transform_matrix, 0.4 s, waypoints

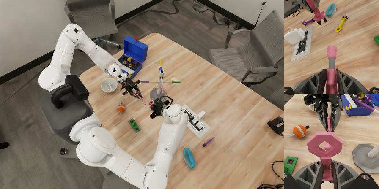R 385 -104 187, -3 73 -68, 99 11 8, 12. L 382 25 137, 18 -81 -56, -90 10 -43, 13. Camera 44 -447 1146, 31 41 -86, 79 -61 0
right matrix: -0.131 0.991 -0.028 0.385 0.675 0.110 0.729 -0.104 0.726 0.077 -0.683 0.187; gripper: 0.012
left matrix: -0.403 -0.897 0.184 0.382 -0.582 0.096 -0.808 0.025 0.706 -0.433 -0.560 0.137; gripper: 0.013

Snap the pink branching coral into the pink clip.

right matrix: -0.132 0.991 -0.027 0.385 0.674 0.110 0.730 -0.104 0.726 0.078 -0.683 0.187; gripper: 0.000
left matrix: -0.284 -0.945 0.163 0.380 -0.485 -0.004 -0.874 -0.034 0.827 -0.328 -0.457 0.130; gripper: 0.007
